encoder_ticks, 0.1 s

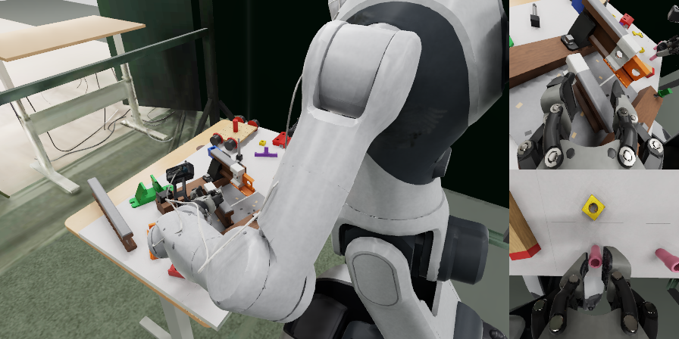R joints 14 -56 -72 -128 71 34 -37, 219 -222 42, 26 1 -97, 1 -100 -1, 18. L joints 80 -45 -55 -83 41 -44 -2, 363 151 103, 37 -87 -31, -78 -48 41, 45. Camera -114 660 698, 44 -67 -60, -83 -55 0
2205,1416,1232,593,2854,2438,1624,18,2955,1535,1421,1104,2509,1543,2029,45

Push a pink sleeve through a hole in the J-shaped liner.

2261,1435,1229,549,2866,2450,1640,0,2955,1535,1421,1104,2509,1543,2029,45
